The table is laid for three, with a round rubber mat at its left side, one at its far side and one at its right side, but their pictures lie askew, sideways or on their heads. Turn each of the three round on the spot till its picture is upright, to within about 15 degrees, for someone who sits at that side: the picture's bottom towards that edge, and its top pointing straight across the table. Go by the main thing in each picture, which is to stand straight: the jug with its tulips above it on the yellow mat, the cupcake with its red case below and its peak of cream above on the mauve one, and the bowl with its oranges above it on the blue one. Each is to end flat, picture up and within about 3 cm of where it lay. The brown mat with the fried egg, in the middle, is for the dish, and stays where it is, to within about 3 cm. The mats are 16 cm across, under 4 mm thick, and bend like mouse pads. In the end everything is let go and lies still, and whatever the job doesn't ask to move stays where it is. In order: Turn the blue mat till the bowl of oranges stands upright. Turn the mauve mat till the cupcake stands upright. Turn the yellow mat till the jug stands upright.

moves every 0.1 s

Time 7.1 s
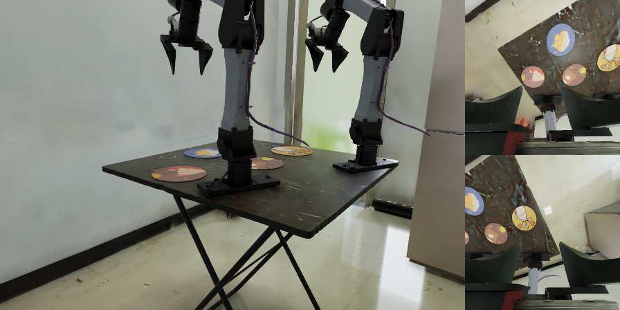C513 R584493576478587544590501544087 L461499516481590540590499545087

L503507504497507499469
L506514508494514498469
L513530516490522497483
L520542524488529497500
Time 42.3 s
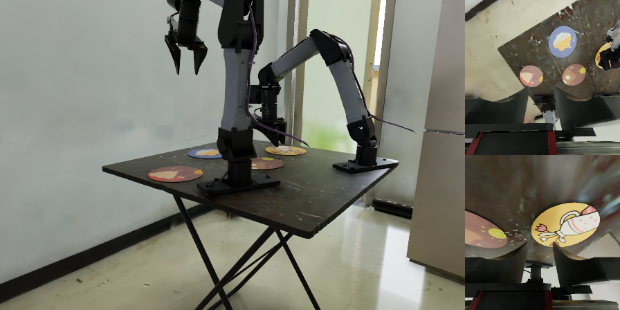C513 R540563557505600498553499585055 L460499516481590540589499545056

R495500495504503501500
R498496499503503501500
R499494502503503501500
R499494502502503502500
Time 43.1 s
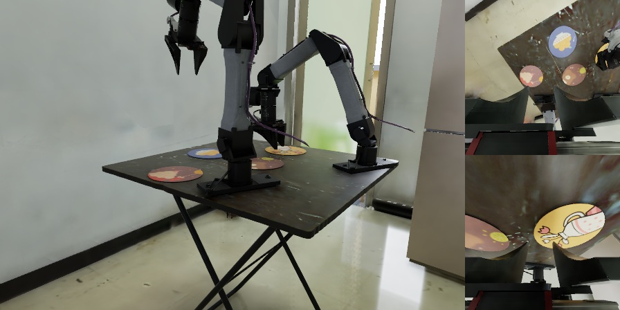C513 R540564556505600500555497584055 L460499516481590540589499545056

R499494502
R499495501
R499497501
hold
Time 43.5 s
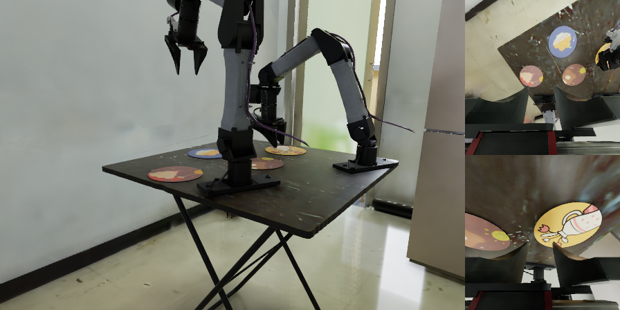C513 R539563557504600501555497583055 L460499516481590540589499545056

hold
hold
R501507500
R501513500
R503517499
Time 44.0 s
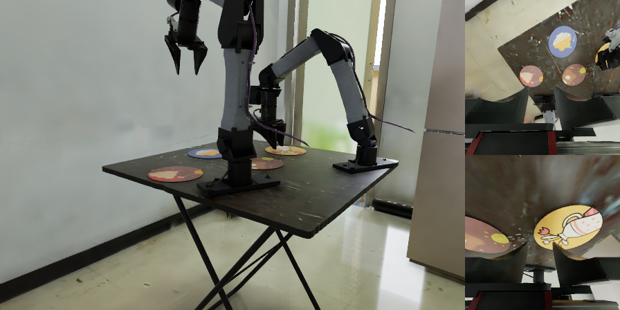C513 R539565557502600502555497583055 L460499516481590540589499545056

R504517499
R504516499
R504515498498499497500
R505520494496500496500
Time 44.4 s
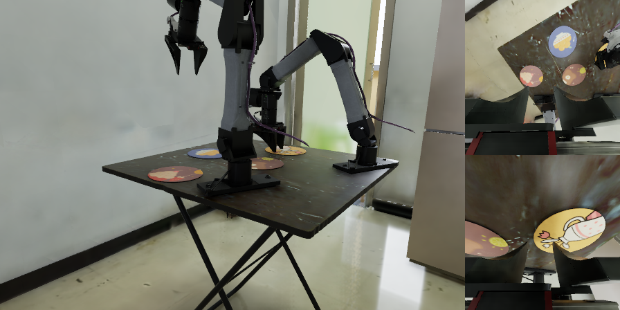C513 R539567557501600503555497583055 L460499516481590540589499545056

R507525490493500495500
R510530486491500494500
R510533483489500493500
R509527487491500494495
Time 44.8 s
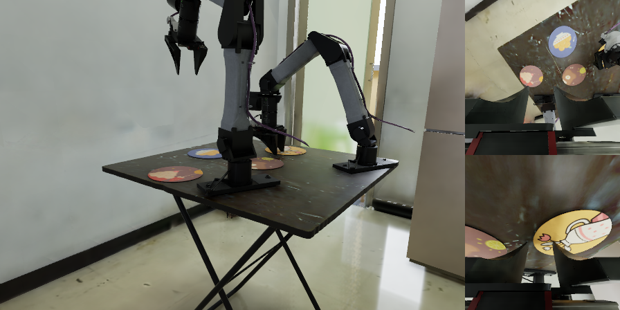C513 R540570557503600502555497583055 L460499516481590540589499545056

R510527488491500494495
R511526489491500494494
R511526490491500494494
R510526489491500495494
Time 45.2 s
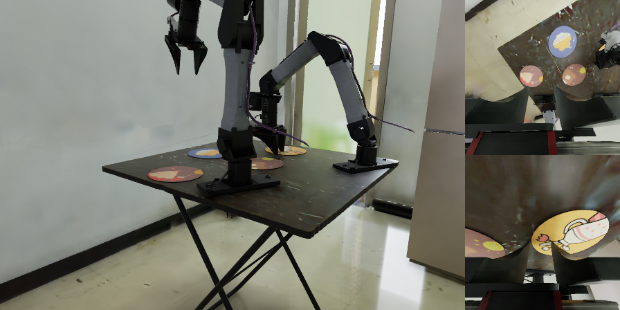C513 R540570557504600504555495583047 L460499516481590540589499545056

R509526487490500495494
R508526489490507495494
R507526490491515495494
R505526494492530495494
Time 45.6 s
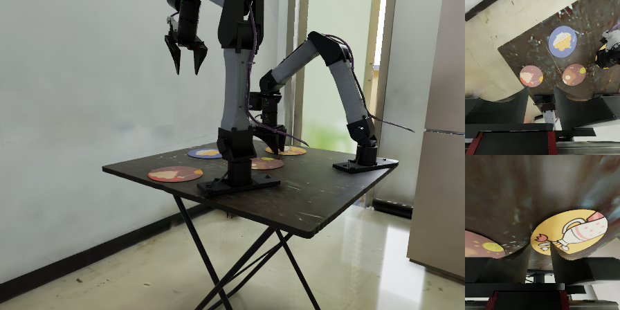C513 R540570558504600504560494580043 L460499516481590540589499545056

R504526498492543494495
R505527501493551494495
R507527504494554493507
R509527503495548493500
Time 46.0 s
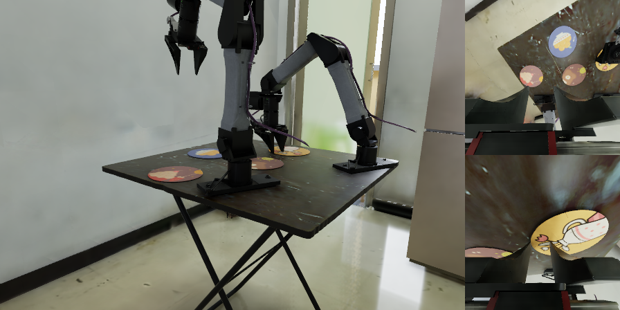C513 R540570560504600501589496545042 L460499516481590540589499545056

R509528502495540493500
R510528499495527492500
R510528497494516492500
R510528496494509492500
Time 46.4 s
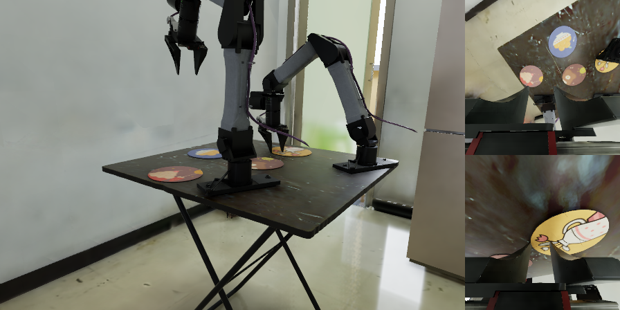C513 R541570561504600500597496523042 L460499516481590540589499545056

R510528495494506493500
R510527495494505493500
R510528495494505493500
R510527495494505493500
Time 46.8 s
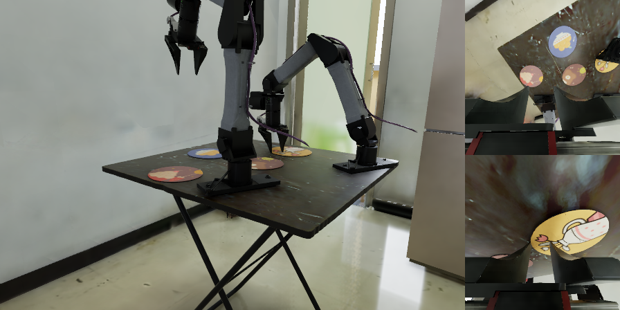C513 R541570561504600500598496522042 L460499516481590540589499545056

R510527495494505493500
R503512497496502496514
R496496500499500500514
R496488499499499499510
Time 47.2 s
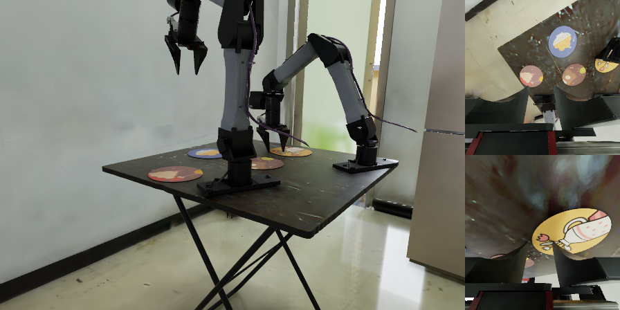C513 R540569560504600499598497520055 L460499516481590540589499545056

R495481501
R494477504500499501500
R493476504
R496465503
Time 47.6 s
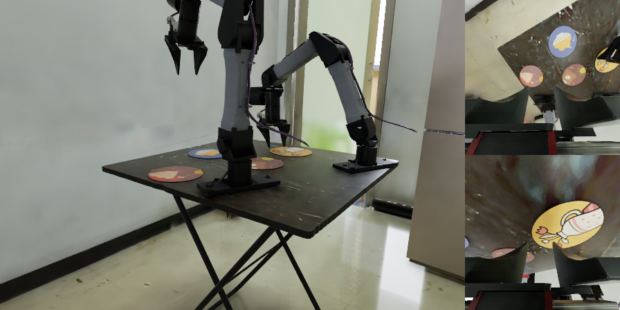C513 R541564560506600497598495520055 L460499516481590540589499545056

R497453504501499503500
R496447506502499505500
R496447507502499505500
R497459505501499504500
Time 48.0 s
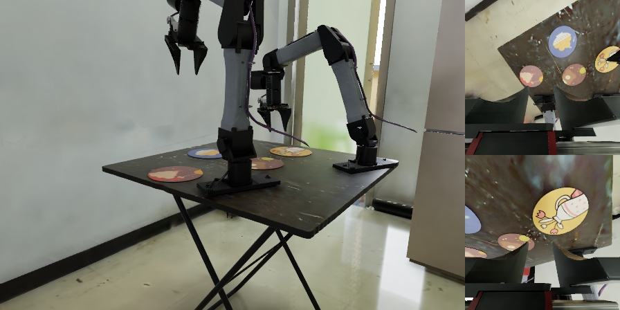C513 R540548560505600498598496520055 L460499516481590540589499545056

R497470505500499504500
R499483503500499503500
R498490503499499503500
R498493502
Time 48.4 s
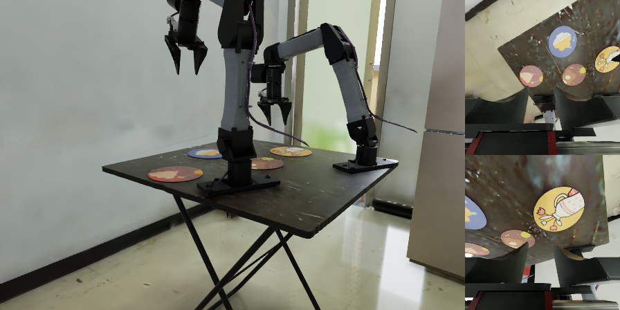C513 R540544561504600499598497520055 L460499516481590540589499545056

R498493502
R499493502
R499493502
R498495502
R499498500
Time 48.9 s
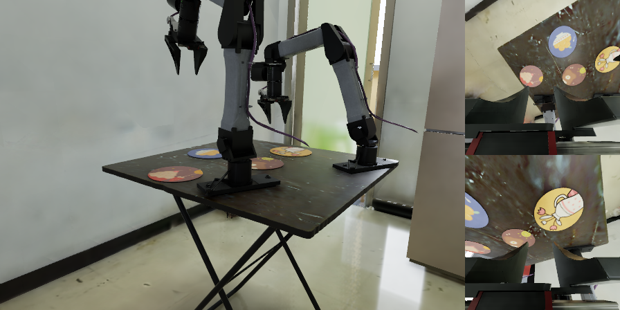C513 R540542562502600499598498521055 L460499516481590540589499545056

hold
hold
hold
hold
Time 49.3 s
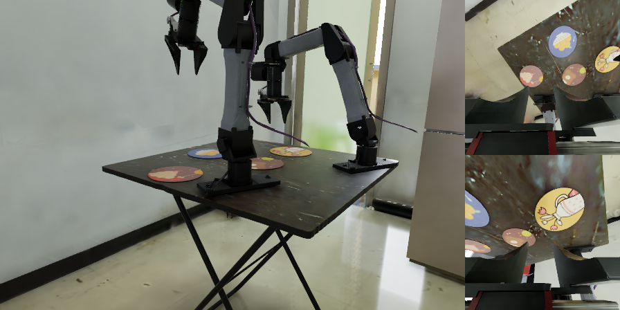C513 R540542561501600499598499521055 L460499516481590540589499545056

hold
hold
hold
hold
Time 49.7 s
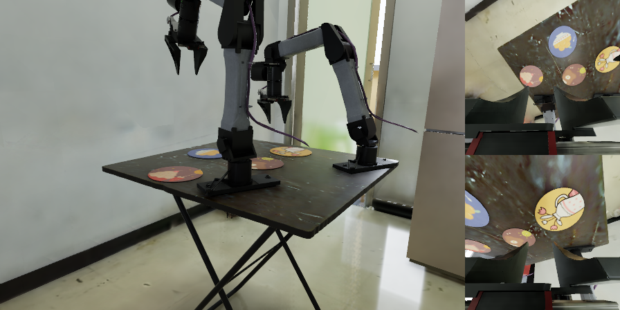C513 R540542561501600499598499521055 L460499516481590540589499545056

hold
hold
hold
hold
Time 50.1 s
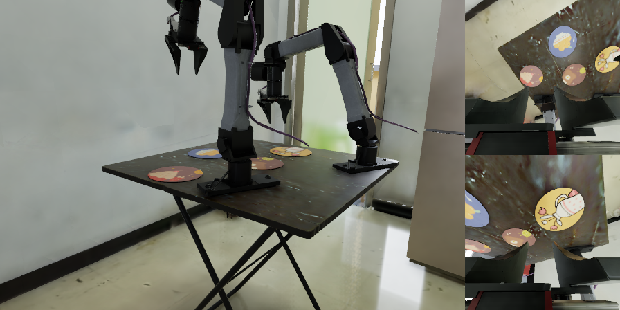C513 R540542561501600499598499521055 L460499516481590540589499545056

hold
hold
hold
hold
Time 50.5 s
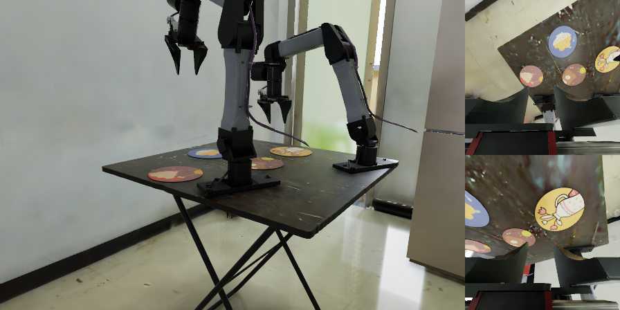C513 R540542561501600499598499521055 L460499516481590540589499545056

done
